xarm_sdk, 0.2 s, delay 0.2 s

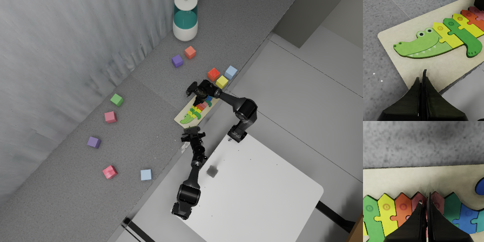R 302 -296 23, 10 -1 -100, -6 -100 0, 0. L 238 -109 17, 63 -45 -63, -61 -79 -5, 0. Camera 80 183 1365, 17 -22 -96, -79 -61 0
right.set_servo_cartesian([302.3, -296.1, 22.8, 180.0, -5.6, -3.3])
right.set_gripper_position(0)
left.set_servo_cartesian([237.5, -108.6, 17.2, -175.4, -50.9, -41.5])
left.set_gripper_position(0)

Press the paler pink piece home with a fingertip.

right.set_servo_cartesian([300.2, -306.5, 26.9, 179.6, -5.6, -3.0])
left.set_servo_cartesian([237.5, -107.4, 15.3, -175.1, -50.2, -41.2])
